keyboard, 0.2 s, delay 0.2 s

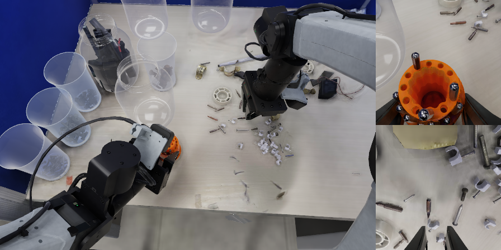R 133 520 288, -19 98 -5, 17 -1 -99, 18. L -64 521 196, 44 57 70, 84 0 -54, 53. Camera 564, -2 90 44, 100 2 0

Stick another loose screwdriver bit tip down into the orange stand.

R> r1 L> x11
